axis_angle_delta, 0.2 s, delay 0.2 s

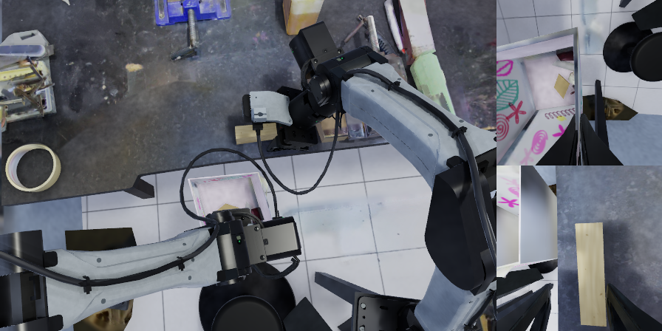R 311 -21 45, -19 49 -85, 97 22 -10, 55. L 119 25 6, 15 0 -99, -97 -21 -15, 4. Camera 107 -1 704, 21 2 -98, 12 -99 0

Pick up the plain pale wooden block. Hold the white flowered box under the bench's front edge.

right position: 1.6 -0.1 5.1; rotation: 0.72 -0.66 0.23 6.2; gripper: 5.6
left position: -0.2 2.9 7.0; rotation: -0.59 0.80 0.10 5.3; gripper: 0.2
